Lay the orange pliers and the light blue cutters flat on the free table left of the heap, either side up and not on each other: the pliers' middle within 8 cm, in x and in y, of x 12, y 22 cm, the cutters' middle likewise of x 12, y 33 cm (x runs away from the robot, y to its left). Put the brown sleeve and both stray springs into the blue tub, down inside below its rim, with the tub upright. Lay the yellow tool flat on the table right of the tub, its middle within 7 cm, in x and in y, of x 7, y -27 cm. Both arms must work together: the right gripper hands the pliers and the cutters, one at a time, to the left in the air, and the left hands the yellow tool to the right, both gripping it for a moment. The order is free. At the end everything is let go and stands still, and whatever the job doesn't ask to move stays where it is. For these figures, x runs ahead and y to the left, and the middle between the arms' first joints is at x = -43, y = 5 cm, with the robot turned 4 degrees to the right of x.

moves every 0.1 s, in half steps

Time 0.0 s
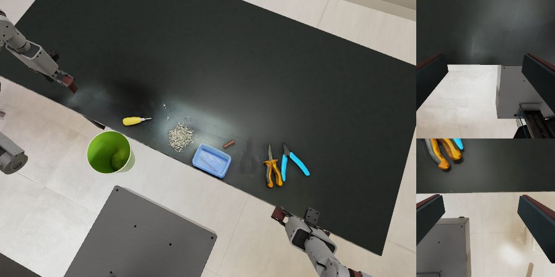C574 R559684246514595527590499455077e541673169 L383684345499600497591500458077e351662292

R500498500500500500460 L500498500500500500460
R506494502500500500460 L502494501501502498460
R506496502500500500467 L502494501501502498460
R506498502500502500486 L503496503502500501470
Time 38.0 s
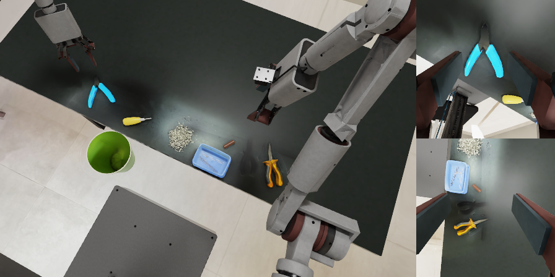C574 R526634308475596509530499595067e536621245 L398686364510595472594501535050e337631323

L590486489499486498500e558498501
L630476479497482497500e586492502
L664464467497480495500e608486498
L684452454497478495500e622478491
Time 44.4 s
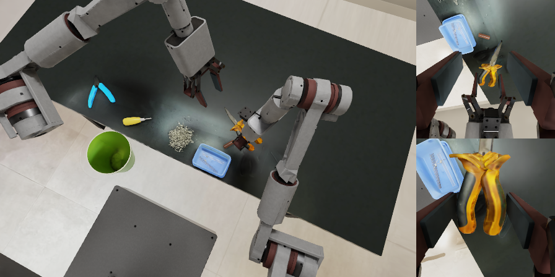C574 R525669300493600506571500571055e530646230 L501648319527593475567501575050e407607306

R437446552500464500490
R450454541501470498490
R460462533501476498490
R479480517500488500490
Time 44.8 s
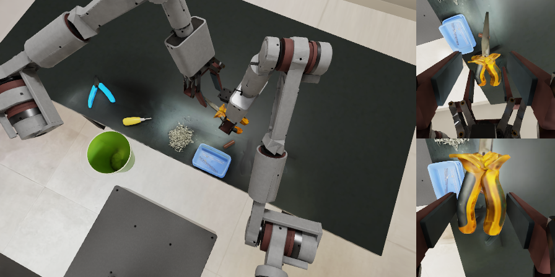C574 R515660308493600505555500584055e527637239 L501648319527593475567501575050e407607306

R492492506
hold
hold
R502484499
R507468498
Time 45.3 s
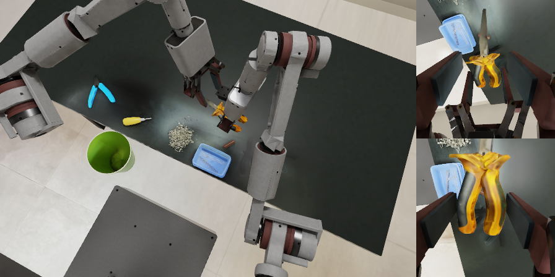C574 R515658308493600504554500584055e527635240 L501648319527593475567501575050e407607306

R506466500500502500490
R504468501
R502476501
R500480500
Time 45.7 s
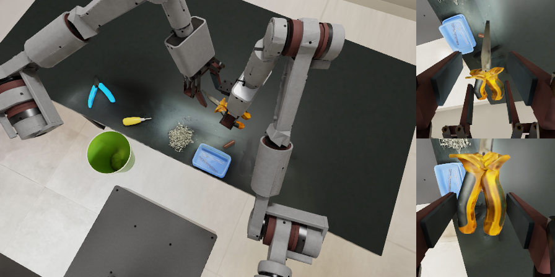C574 R516652308493600505554500584055e527631242 L501648319527593475567501575050e407607306

R500488500
hold
Re490504499
Re490504499
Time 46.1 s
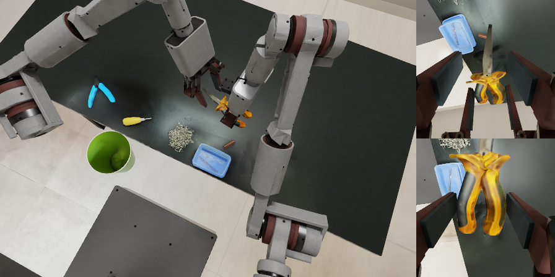C574 R516650308493600505555500584055e527630243 L501648319527593475567501575050e407607306

hold
hold
hold
hold
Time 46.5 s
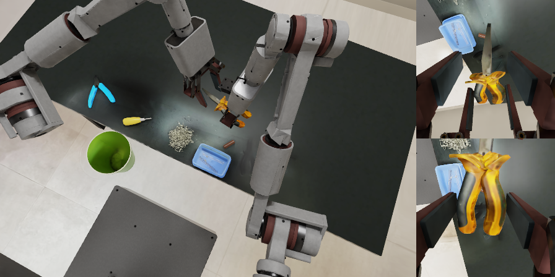C574 R516650308493600505555500584055e527630243 L501648319527593475567501575050e407607306

L500500500500500500460
L500500500500500500460
L500500500500500500460
L500500500500500500479
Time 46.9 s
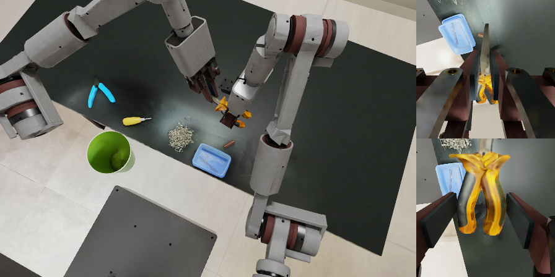C574 R516650308493600505554500584055e526631243 L502648319527593475566501575011e407607306

L500500500500500500489
L500500500500500500489
L500500500500500500489
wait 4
R500502500500500500515
R500502500500500500515
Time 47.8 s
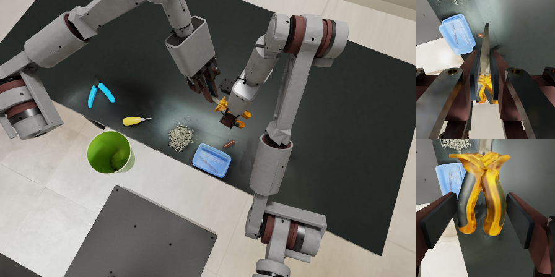C574 R516650308493600505554500584055e526631243 L502648319527593475566501575011e407607306

R500500500500500500514
R500500500500500500505
hold
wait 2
R508486492
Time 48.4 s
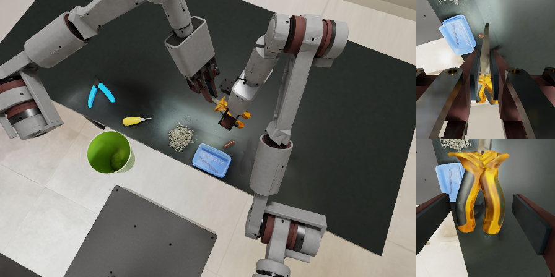C574 R516650308493600504555500584068e527630243 L501648319527593475567501575011e407607306

R517474484
R522468481
R526464480
R523466483
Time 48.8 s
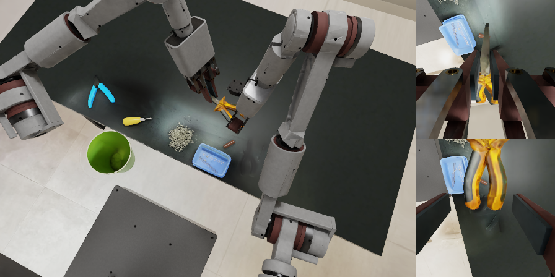C574 R520644304493600504555501584068e530628243 L501648319527593475567501575011e407607306

R521468483
R513480491
R504496499e493500502
Re489504501
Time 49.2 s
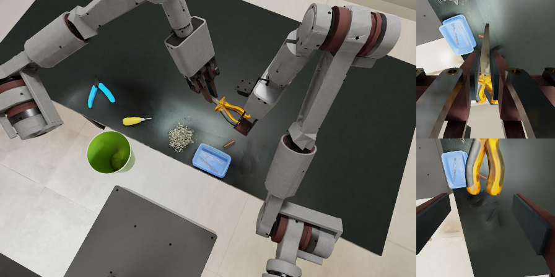C574 R523640302493600505555500583068e531627244 L501648319527593475567501575011e407607306

hold
hold
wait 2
L486514513499498498490e486520507
L447552550495494495490e449560520
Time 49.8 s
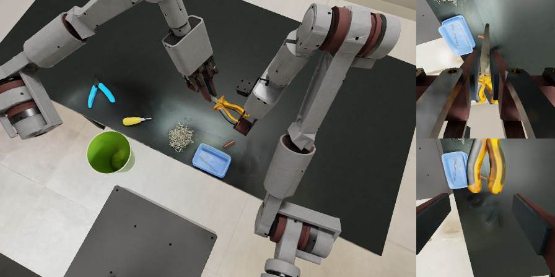C574 R523640302493600505555500584068e531627244 L499650322529592475566500575011e403612307

L389602593491488494490e403606530
L328642618491482496490e361638525
L280662620494480498490e330648511
L253660606499478504490e316634493
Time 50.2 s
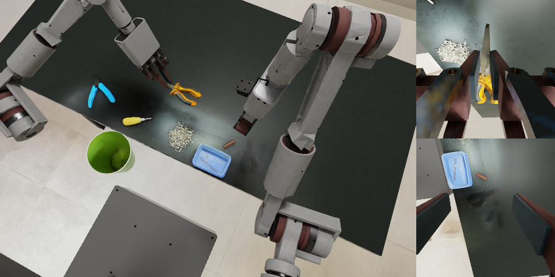C574 R523640302493600505555500584068e531627244 L461679345535590475556502583011e375637310

L253640580504480507490e320612475
L290604550508486508490e351578469
L365560524506492508490e407544477
L444522510e463514490
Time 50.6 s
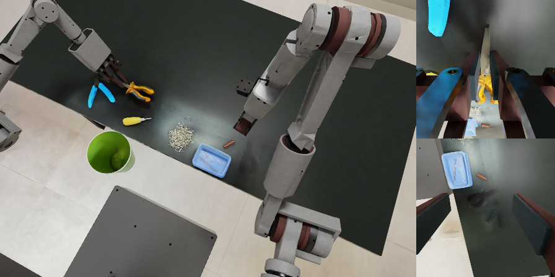C574 R523640302493600505555500584068e531627244 L425697354531593481549501587011e349652306

L489504501
hold
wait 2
L500510500
L500524500
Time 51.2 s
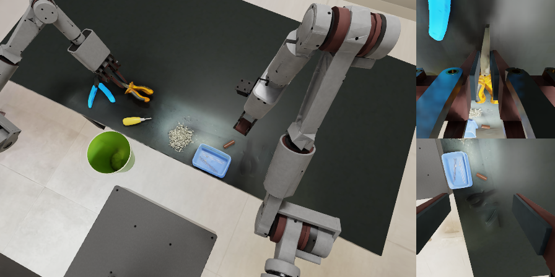C574 R523640302493600505555500584068e531627244 L424698355532593482549500587011e348652305

L500528500
L501528498
L501518498
L499510498
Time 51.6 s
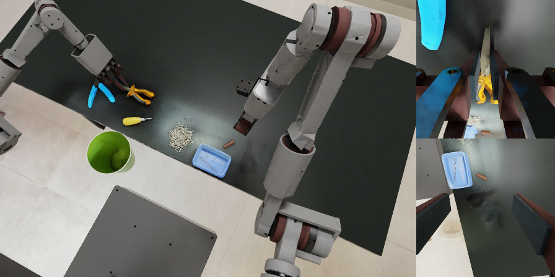C574 R523640302493600505555500584068e531627244 L424703355532593481549501587011e347654304

L500510500
L500508500
L500504500
L500502500500502500525
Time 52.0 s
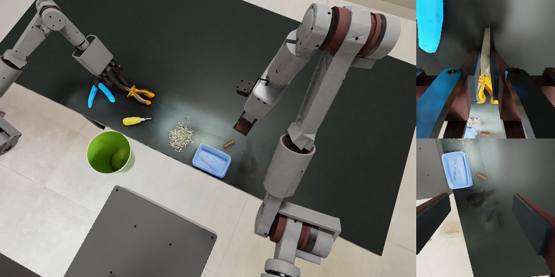C574 R523640302493600505555500584068e531627244 L424704355532593481549501587012e347654304

L500502500500502500525
L500500500500500500521
L500500500500500500506
hold
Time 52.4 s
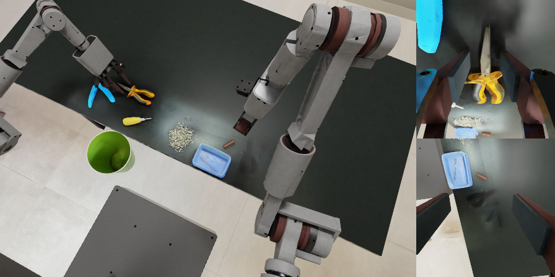C574 R523640302493600505555500584068e531627244 L424704355532593481549501587034e347654304

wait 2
L500478500
L500458500
L501440502501500498509
L501430502501500498509
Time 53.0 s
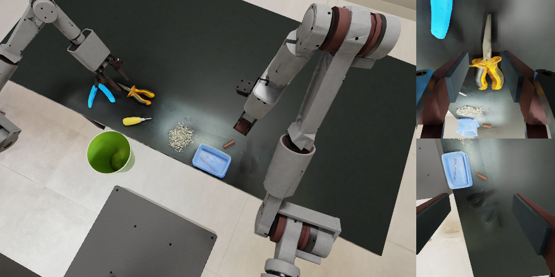C574 R523640302493600505555500584068e531627244 L424697354532593481550501587037e348652306

L501434502500500500506
L501442502
L501468502
L501490502
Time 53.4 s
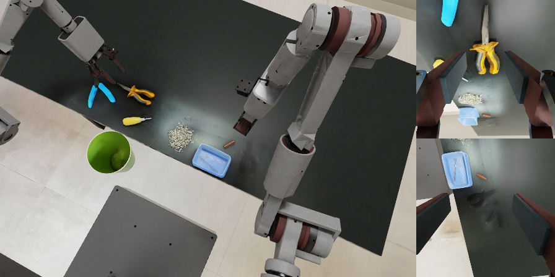C574 R523640302493600505555500584068e531627244 L425686355532593481550501587042e350648309

hold
hold
R499504502500498500500e501504498
R498518506501490498500e500510494
R500540508501478496500e497522489
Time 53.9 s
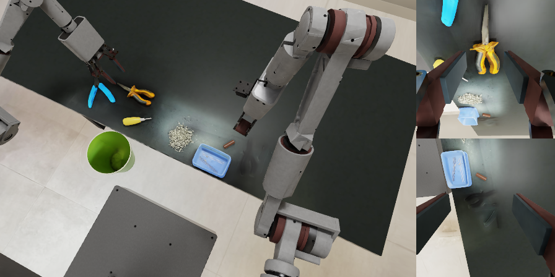C574 R523643303493600505549499587068e530628243 L425686355532593481550501587042e350648309

R499558510501470496500e496532482
R497574510499462496500e495538478
R496586507499456496500e495542474
R494596507499452496500e496546470
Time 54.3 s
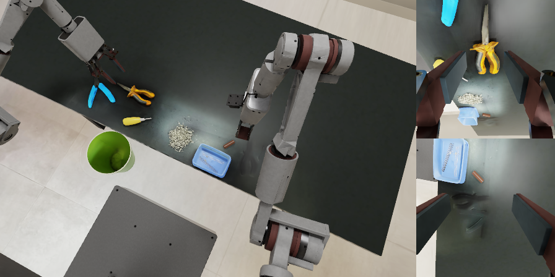C574 R522659305495600504520497598068e529636238 L425686355532593481550501587042e350648309

R493604504497448495500e494548467
R492606500497446495500e493548465
R489606495499448496500e491548463
R488604491497450495500e491546463
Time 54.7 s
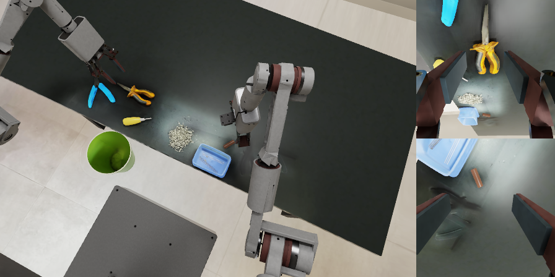C574 R520680306498600502479497598068e528646231 L425686355532593481550501587042e350648309

R489594489497452497500e492538467
R489584487497458497500e494534469
R489570487499466498500e495528474
R490552489498474499500e495522478
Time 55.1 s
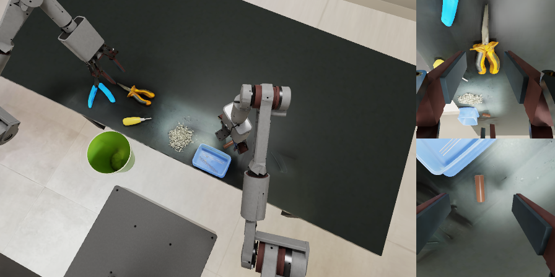C574 R517697304499600501451499587068e526652225 L425686355532593481550501587042e350648309

R496532493498486499500e497512489
R499512496e497506495
hold
hold
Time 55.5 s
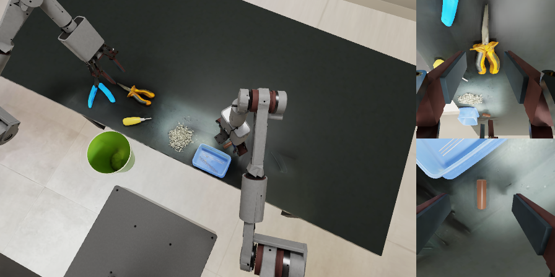C574 R517700303499600500447500585068e526654224 L425686355532593481550501587042e350648309

hold
hold
R500512500500500500460
R502520501500502500460
R502524499500502500469
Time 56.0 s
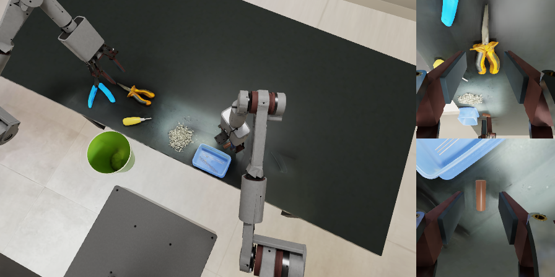C574 R517702303499600500448499585033e526654223 L425686355532593481550501587042e350648309

R502524499500500500488
R502518499
R501512498
R500508500
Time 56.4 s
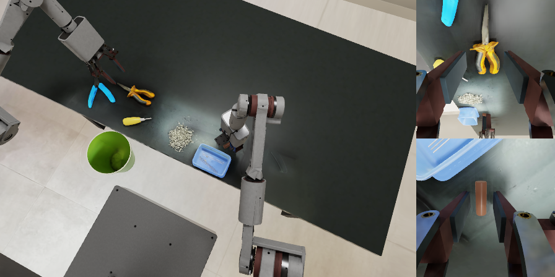C574 R517705303499600501448499585027e525655222 L425686355532593481550501587042e350648309

R500506500
R500502500500500500473
R500500500500500500473
R501500498500500500484
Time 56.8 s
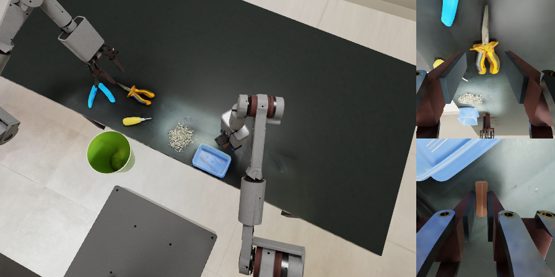C574 R517706303499600500448499585012e525656222 L425686355532593481550501587042e350648309

R501500498500500500488
R500500500500502500488
R500500500500500500488
R500482500
R500466500
R501454502
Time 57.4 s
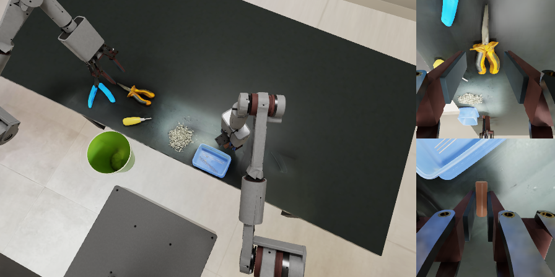C574 R518702303500600500448500585012e526655223 L425686355532593481550501587042e350648309

R501446502
R499450502
R499456502
R499474502
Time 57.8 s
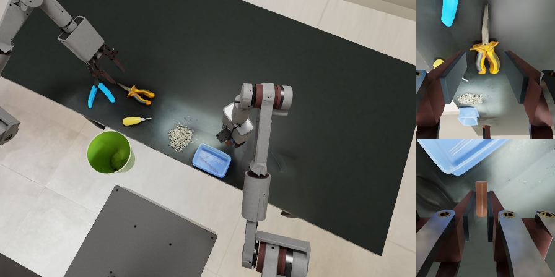C574 R518693303500600500448500585012e527652226 L425686355532593481550501587042e350648309

R501494502
R499500502
hold
R499500498500504500490e498500499
R495500495500512500490e494504498
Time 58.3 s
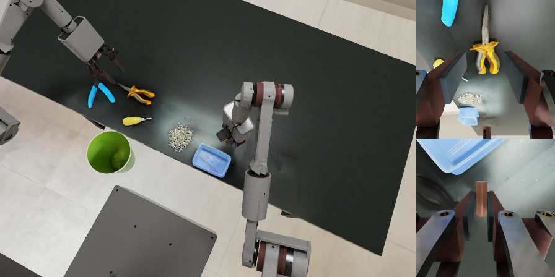C574 R518692303500600500450500587012e527652226 L425686355532593481550501587042e350648309

R488500491500522500490e489508495
R481502485500530500490e484512492
R478504480500536500490e480516489
R476502475500544500490e477518486
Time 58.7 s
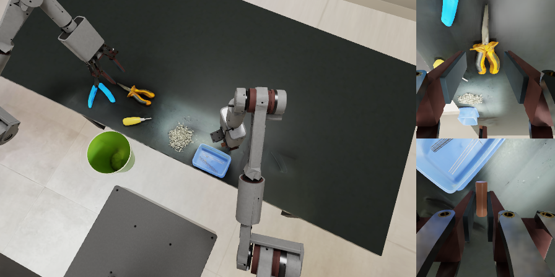C574 R514692299500600500473500596012e523654224 L425686355532593481550501587042e350648309

R472502474500548500490e473518485
R472502474500550500490e471518484
R474502472500550500490e472518482
R474500472500548500490e474518483
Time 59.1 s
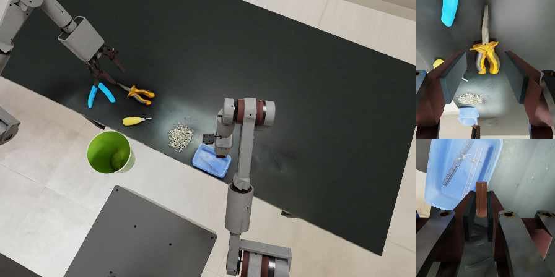C574 R509692294501600500511500599012e518658221 L425686355532593481550501587042e350648309

R476500473499544502490e475516483
R479500476499540502490e477514484
R483500479500536500490e481512487
R488500484502526501490e487510488
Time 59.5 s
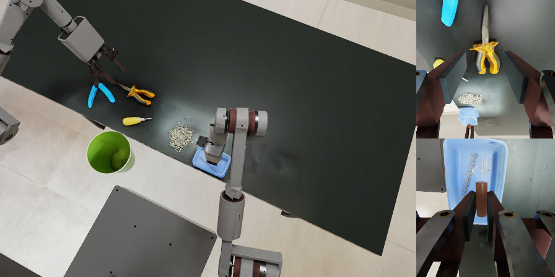C574 R505692289500600500539500592012e514660218 L425686355532593481550501587042e350648309

R492500492502514501490e491506494
R497500497500506500490e496502499
hold
hold
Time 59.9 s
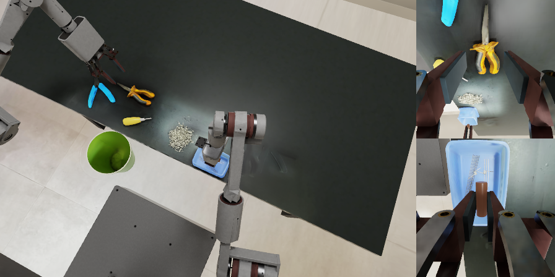C574 R504692288500600501542499591012e513661217 L425686355532593481550501587042e350648309

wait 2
R499510496
R498518493
R499520496
R499522496
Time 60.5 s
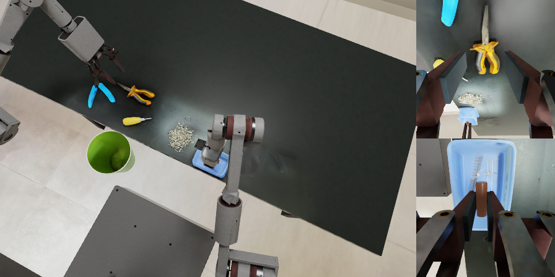C574 R503695287499600501542500591012e512662215 L425686355532593481550501587042e350648309

R501522498
R501522498e515504491
R501522498e517504492
R504522499
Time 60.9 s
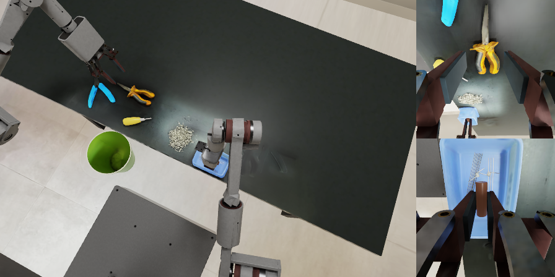C574 R504700287499600501543500590012e514664213 L425686355532593481550501587042e350648309

R501518498
R501512498
R500508500
R500506500
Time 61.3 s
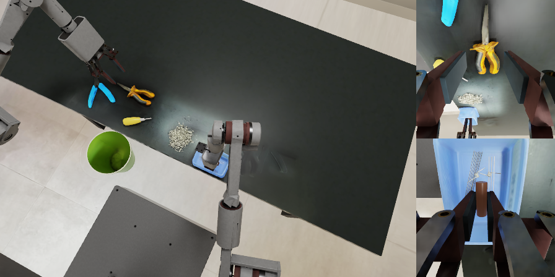C574 R504702287499600501543500590012e514664212 L425686355532593481550501587042e350648309

R500502500500500500514
R500500500500500500510
R500500500500500500509
hold
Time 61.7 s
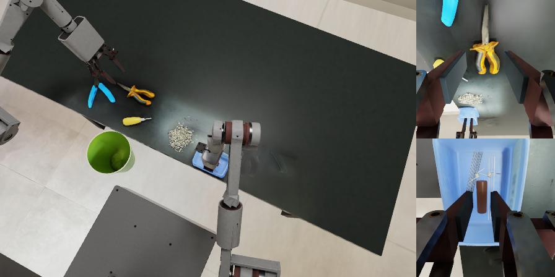C574 R504702287499600501543500590021e514664212 L425686355532593481550501587042e350648309

hold
hold
R500476500
R500452500
R495434511501504502500
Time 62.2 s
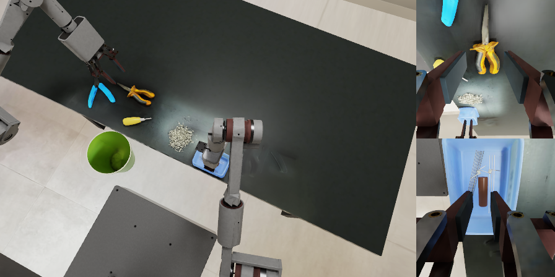C574 R504697287499600500543500590021e514662215 L425686355532593481550501587042e350648309

R490426520503506505500e512468542
R478422544507512512531e504464549
R471426563512520518531
R466426567513522520521
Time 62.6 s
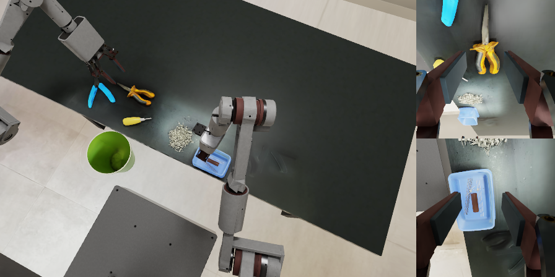C574 R499681296490599506554500584048e513655224 L425686355532593481550501587042e350648309

R463424571513520520505
R463424571515520521500
R463424569516522519500e493464535
R463424569516522519500e500466533
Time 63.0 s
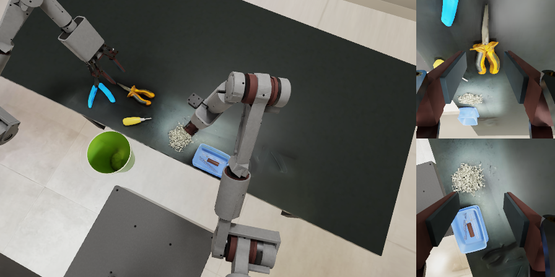C574 R491665312477595520567500574050e509647232 L425686355532593481550501587042e350648309

R466426567516520517500
R471440554513516514500
R477452541510512509500
R486476521505506505500e508492508
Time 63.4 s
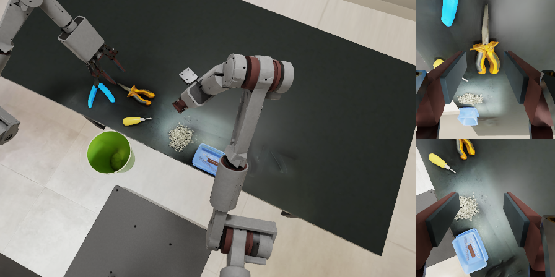C574 R485653322471591531574501567050e507642236 L425686355532593481550501587042e350648309

R495492505e514500502
R506502500
hold
hold
L502508492501496502500e503510490
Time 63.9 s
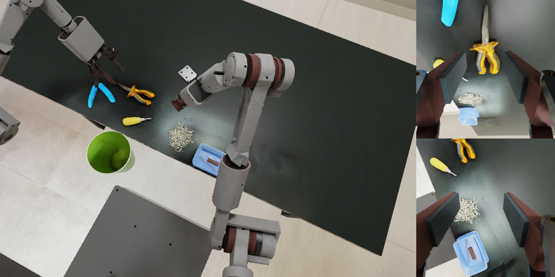C574 R485653323471590531575501566050e508642237 L425686355532593481549501587042e350649308

L508526471502488507500e513530468
L515544444503478513500e526550441
L523550421502470515500e536564419
L525546407505462512500e540570397
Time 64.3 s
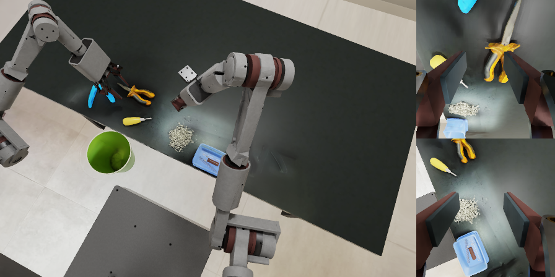C574 R485653323471590531575501566050e508642237 L427694343525596490530502595042e356659295

L521534404504454507500e539568382
L516520407501450502500e538558380
L509506420501452498500e533544391
L502500436501460498500e524530411
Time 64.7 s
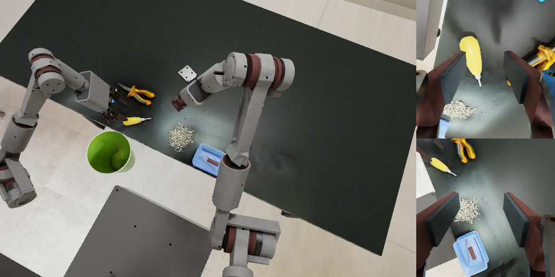C574 R485653323471590531575501566050e508642237 L430697326524597502494500600042e363670274

L502500461499476498500e514516448
L503500482499492498500e506506477
L499500496
hold
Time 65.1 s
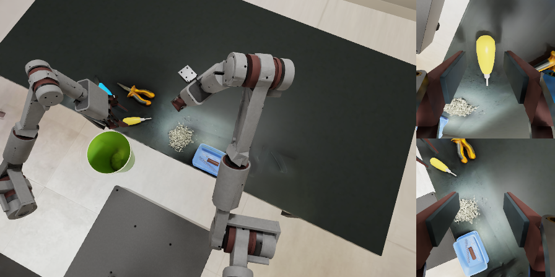C574 R485653323471590531575501566050e508642237 L430697322525597503487500599042e364672267

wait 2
L500510500500498500500
L500518500500496500500
L498522499
L498522499500496500500e515504469
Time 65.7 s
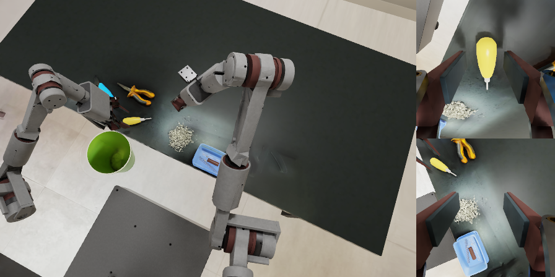C574 R485653323471590531575501566050e508642237 L430700323525597504485500599042e364673265

L498520499e519504466
L502522494
L501518498
L500512500
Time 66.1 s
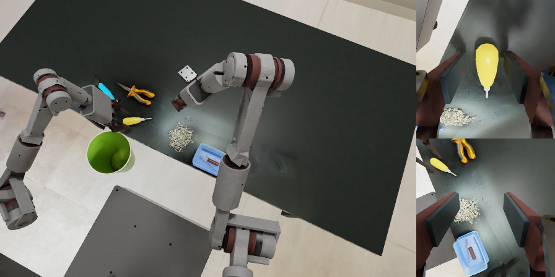C574 R485653323471590531575501566050e508642237 L430704322525597504484500599042e365673261

L498506499
L498504499
L500502500500498500460
L500502500500498500460e508500494
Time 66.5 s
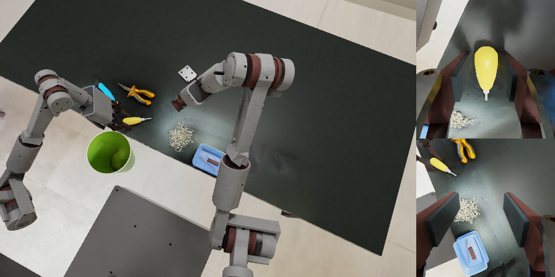C574 R485653323471590531575501566050e508642237 L430705322525597504483500599028e365674260

L500500500500500500469
L500500500500500500475
L500500500500500500475
L500500500500500500475
L502476501
L504450501
